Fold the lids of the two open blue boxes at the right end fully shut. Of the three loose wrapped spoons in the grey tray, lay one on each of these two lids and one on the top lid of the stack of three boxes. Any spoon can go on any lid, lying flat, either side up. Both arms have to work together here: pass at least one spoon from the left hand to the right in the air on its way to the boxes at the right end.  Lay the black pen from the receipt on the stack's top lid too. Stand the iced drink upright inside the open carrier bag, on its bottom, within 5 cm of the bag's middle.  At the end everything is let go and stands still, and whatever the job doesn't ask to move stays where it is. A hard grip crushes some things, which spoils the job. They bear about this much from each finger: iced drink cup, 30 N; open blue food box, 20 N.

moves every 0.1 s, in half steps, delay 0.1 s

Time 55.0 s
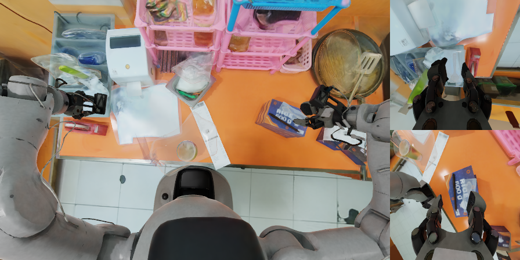C585 R591672278437575517556529577059e631635190 L401681286514598513485515402031e424576219

R458492499480506515500 L571478487516512484500
R456492500478506517500 L573480487518514482500
R462494499484504514500 L561484488514512484500
R457494497480506515500 L559486489512510486500e477488463
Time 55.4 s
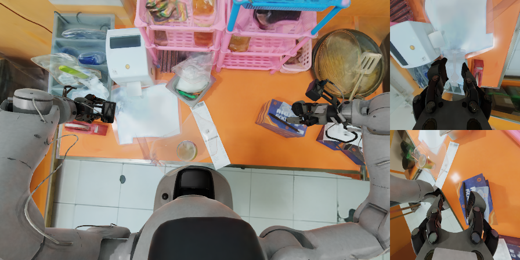C585 R583670277429569510555546570059e630634195 L415677284527593523479529407031e423570211

R445488497474508519500 L567484490514512486500e475488459
R441488497472508522500 L573482489516514484500
R441488499472508522500 L571482487514512484500
R441488499472510522500 L571484487514512484500
